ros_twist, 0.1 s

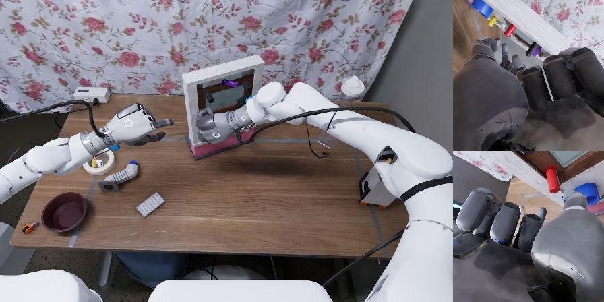R 620 69 257, 82 30 -48, 43 -88 18, 36, tips -41 -145 234, -37 -189 235, -13 -144 135, 8 -147 132, 29 -154 129. L 558 192 300, 68 -39 -63, 35 -58 73, 30, tips -60 146 225, -60 185 225, -25 147 126, -5 153 128, 13 161 121. Camera -9 17 968, 59 -1 -81, 1 -100 2

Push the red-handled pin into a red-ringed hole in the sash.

right_twist: {linear: {x: -0.011, y: -0.021, z: -0.047}, angular: {x: 0.14, y: 0.07, z: -0.05}}
right_gripper: {position: 0.038}
right_thumb: {thumb_x: 0.000, thumb_y: 0.000, thumb_z: 0.000}
right_index: {index_x: 0.000, index_y: 0.000, index_z: 0.000}
right_middle: {middle_x: 0.000, middle_y: 0.000, middle_z: 0.000}
right_ring: {ring_x: 0.000, ring_y: 0.000, ring_z: 0.000}
right_little: {little_x: 0.000, little_y: 0.000, little_z: 0.000}
left_twist: {linear: {x: 0.000, y: 0.000, z: 0.000}, angular: {x: 0.00, y: 0.00, z: 0.00}}
left_gripper: {position: 0.032}
left_thumb: {thumb_x: 0.000, thumb_y: 0.000, thumb_z: 0.000}
left_index: {index_x: 0.000, index_y: 0.000, index_z: 0.000}
left_middle: {middle_x: 0.000, middle_y: 0.000, middle_z: 0.000}
left_ring: {ring_x: 0.000, ring_y: 0.000, ring_z: 0.000}
left_little: {little_x: 0.000, little_y: 0.000, little_z: 0.000}
